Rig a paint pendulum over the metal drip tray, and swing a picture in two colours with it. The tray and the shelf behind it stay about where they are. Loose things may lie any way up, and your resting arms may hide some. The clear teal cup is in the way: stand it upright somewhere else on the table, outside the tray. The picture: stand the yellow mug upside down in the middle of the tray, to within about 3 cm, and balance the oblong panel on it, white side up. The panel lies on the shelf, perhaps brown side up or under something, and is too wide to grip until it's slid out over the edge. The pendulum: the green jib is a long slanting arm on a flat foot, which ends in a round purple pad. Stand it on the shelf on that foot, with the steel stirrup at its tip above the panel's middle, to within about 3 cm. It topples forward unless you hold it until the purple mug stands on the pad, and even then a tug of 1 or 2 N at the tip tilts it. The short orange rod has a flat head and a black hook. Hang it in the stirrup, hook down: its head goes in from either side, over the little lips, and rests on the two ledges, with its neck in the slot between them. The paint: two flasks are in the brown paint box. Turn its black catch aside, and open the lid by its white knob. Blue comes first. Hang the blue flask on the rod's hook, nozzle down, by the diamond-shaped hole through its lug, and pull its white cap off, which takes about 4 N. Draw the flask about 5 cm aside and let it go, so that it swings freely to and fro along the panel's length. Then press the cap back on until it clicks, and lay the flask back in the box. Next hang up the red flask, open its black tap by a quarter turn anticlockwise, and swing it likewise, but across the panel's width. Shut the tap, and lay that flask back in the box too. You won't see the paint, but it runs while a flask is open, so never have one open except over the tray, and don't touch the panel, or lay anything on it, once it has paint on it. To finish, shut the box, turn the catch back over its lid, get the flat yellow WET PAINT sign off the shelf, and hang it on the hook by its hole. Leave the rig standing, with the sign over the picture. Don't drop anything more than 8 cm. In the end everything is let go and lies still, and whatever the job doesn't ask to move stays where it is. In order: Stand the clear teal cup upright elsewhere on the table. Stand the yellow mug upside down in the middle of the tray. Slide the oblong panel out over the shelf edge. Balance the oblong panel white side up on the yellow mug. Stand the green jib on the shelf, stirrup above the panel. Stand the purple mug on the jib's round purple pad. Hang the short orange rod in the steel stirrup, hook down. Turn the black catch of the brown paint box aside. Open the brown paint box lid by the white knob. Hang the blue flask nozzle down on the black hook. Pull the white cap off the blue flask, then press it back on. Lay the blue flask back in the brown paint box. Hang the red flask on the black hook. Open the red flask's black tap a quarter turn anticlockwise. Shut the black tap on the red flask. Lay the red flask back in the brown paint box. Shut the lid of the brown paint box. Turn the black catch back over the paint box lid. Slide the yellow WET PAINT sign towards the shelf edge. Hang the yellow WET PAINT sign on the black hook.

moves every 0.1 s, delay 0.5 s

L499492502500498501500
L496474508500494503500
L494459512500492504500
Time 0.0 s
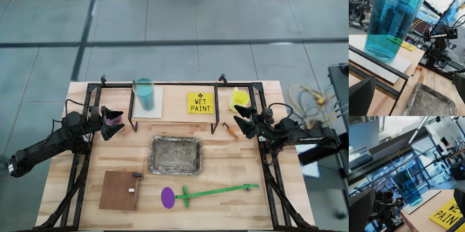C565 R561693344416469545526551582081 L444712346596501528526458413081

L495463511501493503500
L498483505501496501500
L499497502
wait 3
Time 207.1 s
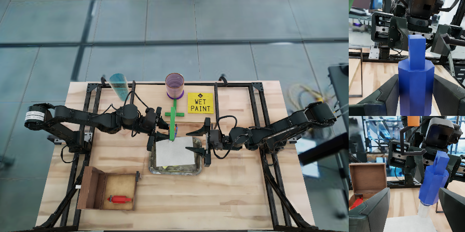C565 R511697314400501507507499600050 L499702323596516478482476405032

hold
hold
hold
hold
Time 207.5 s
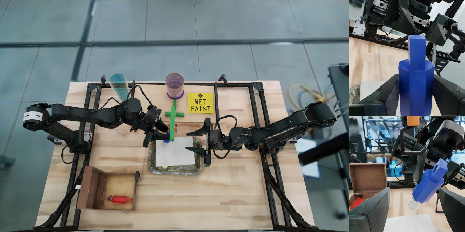C565 R511697315400501507507499600050 L497704323591525468481458411032

hold
L500502498500501501490
L499506490498502504490
L496512478497503509490
L493518468496504513490
L489524460496505517490
L483528455496506520490
L475530450497506523490
L468532449499506525490
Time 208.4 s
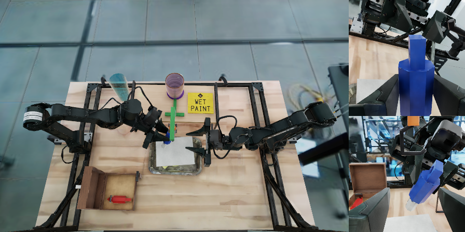C565 R511698315400501507507499600050 L496705320590528466480456412032

L461531451501506525490
L455530455504506525490
L449529461507506525490
L448524467508506522490
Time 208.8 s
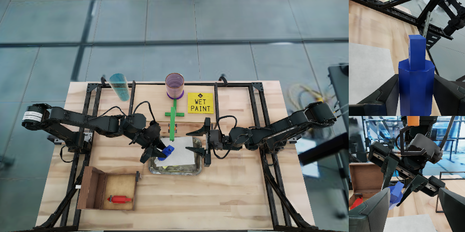C565 R511698315400501507507499600050 L490715303578546458486448416032

L448522476510505520490
L451517483510505517490
L455514489511504515490
L464509493509504511490
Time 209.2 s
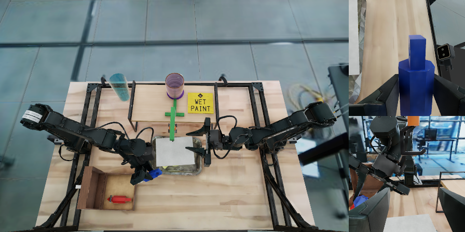C565 R511698315400501507507499600050 L474727284554571454497447415032

L473506496507503508490
L484504499504501505490
L493502500502500502490
hold
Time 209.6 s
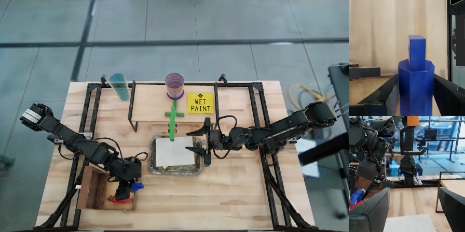C565 R511698315400501507507499600050 L454734275530588462502460409032

hold
hold
hold
hold
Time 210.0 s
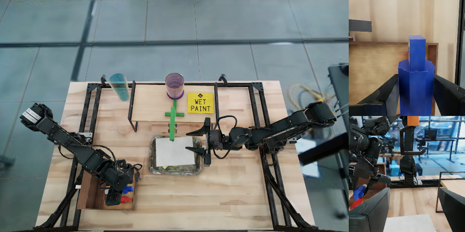C565 R511698315400501507507499600050 L444736273520593469503467405032

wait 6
L497508506506501504490
L492522519519503511490
L487531530529506516490
L487524527526507514490
L494510513512504507490
L499501502503501502490
hold
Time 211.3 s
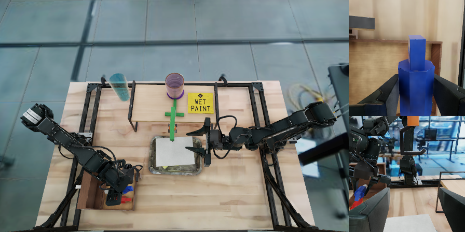C565 R511698315400501507507499600050 L444738275516595474503473404032

hold
hold
hold
L500506500
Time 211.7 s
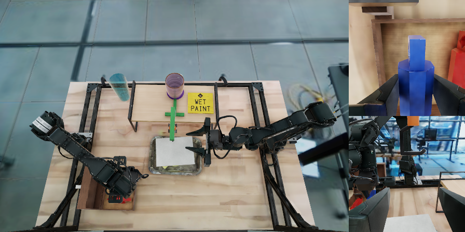C565 R511698315400501507507499600050 L440746283500600501498501400032

L500512500
L499516500
L499512500
L500512500
L500513500
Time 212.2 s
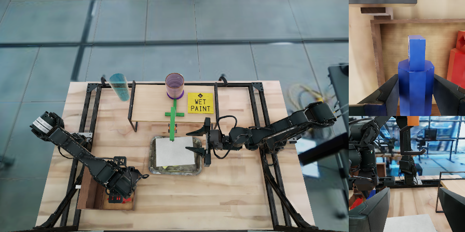C565 R511698315400501507507499600050 L440746283500600501498501400032

L500510500
L499507500
L500506500
L499505501500500500514
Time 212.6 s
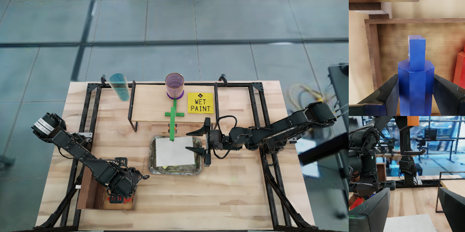C565 R511698315400501507507499600050 L440751283500600501498501400032

L500501501500500500513
L499500500500500500511
hold
hold
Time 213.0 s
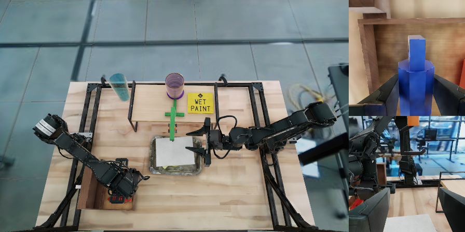C565 R511698315400501507507499600050 L440755283500600501499501400032

hold
hold
L500495500
L500488500
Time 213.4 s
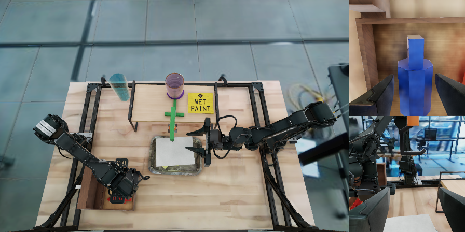C565 R511698315400501507507499600050 L440755283500600501499501400043

L501485500
L500489501
L500490497
L500489493
L500487491
L501492494
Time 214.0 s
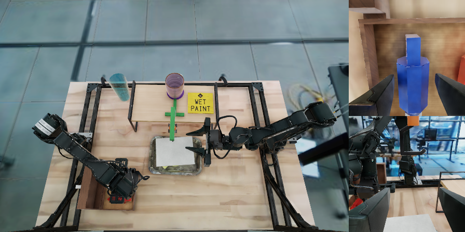C565 R511698315400501507507499600050 L440753283500600501499501400043

L500497492
L500499488
L500498487
L500499489
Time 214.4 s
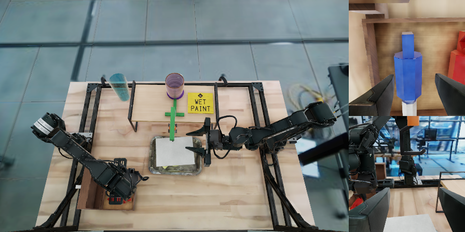C565 R511698315400501507507499600050 L440748281500600501498501400043

L500499490
L500500491500501500500
L500500491
L500499492
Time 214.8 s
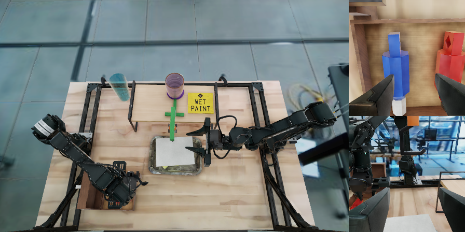C565 R511698315400501507507499600050 L440747278500600501498501400043

L501499493
L500500494
L500500495
L500500496
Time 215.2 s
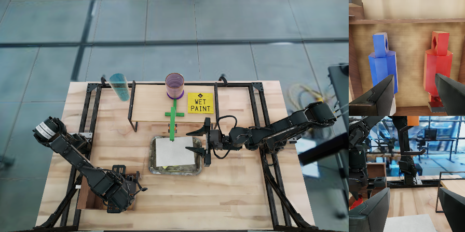C565 R511698315400501507507499600050 L440747274500600501498501400043

L500500495
L500500495
L500500495
L501500495
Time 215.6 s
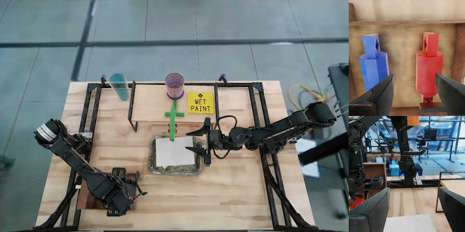C565 R511698315400501507507499600050 L440746271500600501498501400043

L500500495
L500500495
L500500495
L501500495500501499500
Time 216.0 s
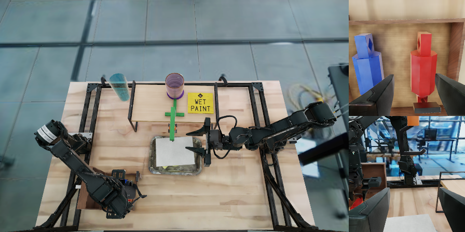C565 R511698315400501507507499600050 L439746269500600501498501400043

L500500495
L500500497
hold
hold
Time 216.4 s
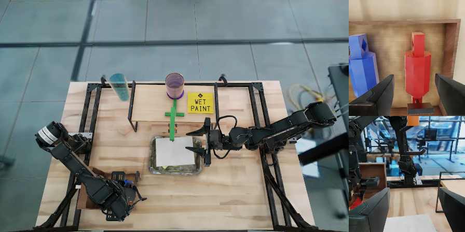C565 R511698315400501507507499600050 L439747267500600501498501400043

hold
hold
hold
hold
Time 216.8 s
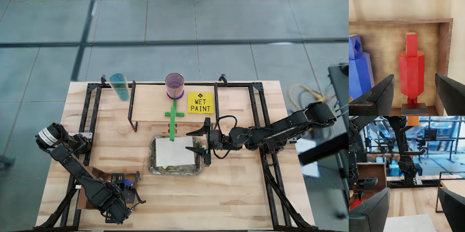C565 R511698315400501507507499600050 L439747265501600501497501400043

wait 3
L500506500
L499512501
L499515501501499500500
L500510500
L500510500
L500512500
L500514501
L500511500
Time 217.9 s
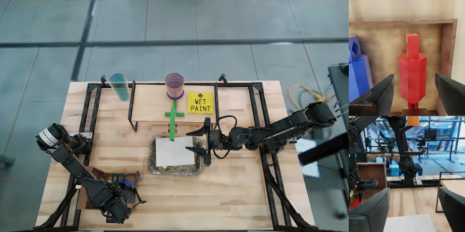C565 R511698315400501507507499600050 L439749266501600501497501400043

L500506500500500500460
L500501500499500500460
L500500501500500500469
L499500500500500500469
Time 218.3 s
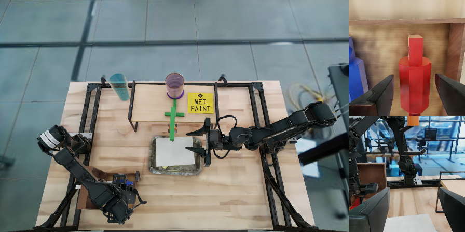C565 R511698315400501507507499600050 L439754266501600501498502400043

L499500500500500500469
L500494501
L500488501
L500484500
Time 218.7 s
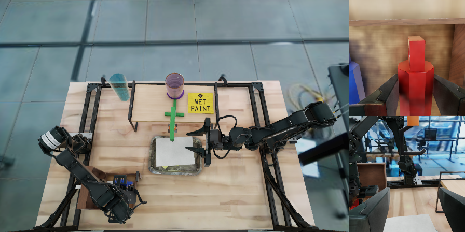C565 R511698315400501507507499600050 L439756266501600501498501400032

L500488500
L500489500
L500487500
L500484500
L501488500
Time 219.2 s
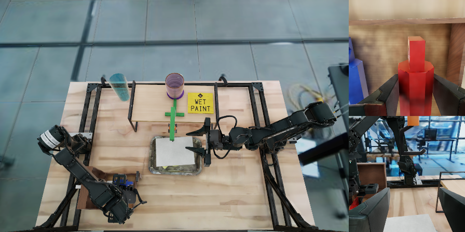C565 R511698315400501507507499600050 L439753266501600501498502400032

L501494500
hold
hold
hold
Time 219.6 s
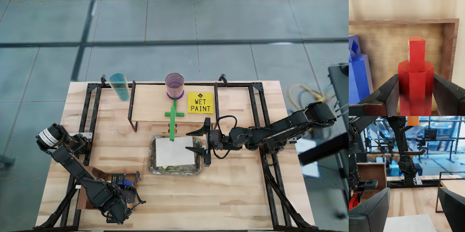C565 R511698315400501507507499600050 L439748266501600501498501400032

hold
L504497501498499499490
L517491506495497496490
L533482513490494492490
